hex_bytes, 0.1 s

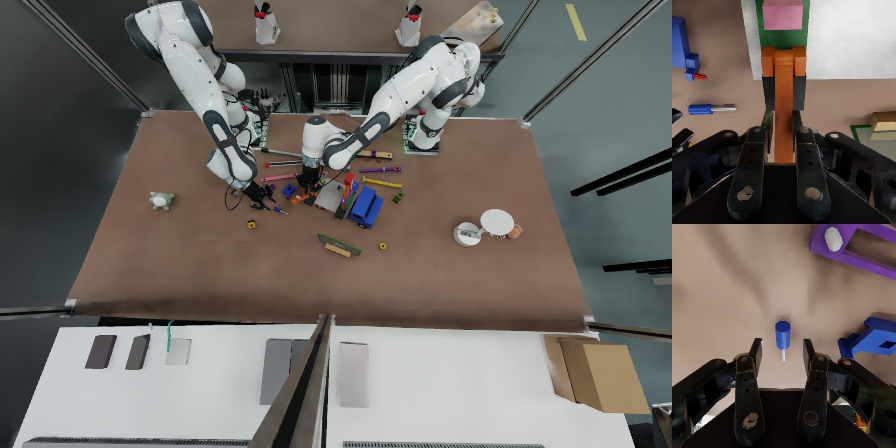R -329 1005 437, 45 87 -21, 42 0 91, 43. L -128 914 456, -17 92 -35, 90 0 -44, 16. Camera 1053, 0 95 31, 100 0 0

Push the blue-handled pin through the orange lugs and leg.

8007FE82F8008008007DA800800800800800800FFF
